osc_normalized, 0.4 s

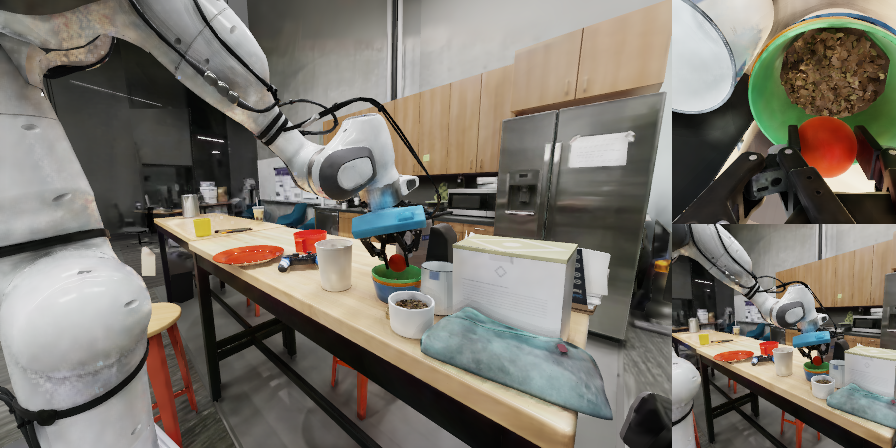R 492 -242 78, 38 -7 -92, -25 95 -18, 44. Camera -87 -420 269, 85 51 -15, 51 -86 -4

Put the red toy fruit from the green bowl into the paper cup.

[-0.002, 0.000, 0.011, 0.000, 0.000, 0.000, 0.91]
